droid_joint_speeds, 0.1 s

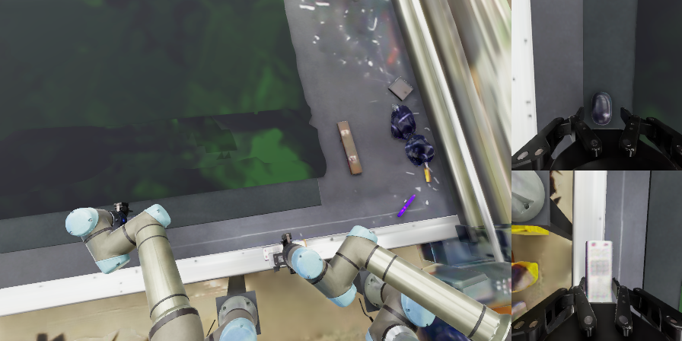R joints 133 -86 124 -129 -90 132, 229 88 85, 0 1 -100, 100 2 0, 56. L joints 118 -69 109 -130 -90 117, 425 679 44, 0 0 -100, 100 2 0, 77. Camera 372 266 1057, 19 -11 -98, -14 -99 8

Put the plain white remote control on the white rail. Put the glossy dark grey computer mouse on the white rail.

[0.10, 0.26, 0.21, -0.42, 0.00, 0.12, 0.83, 0.00, 0.12, 0.05, -0.19, 0.00, 0.00, 0.16]
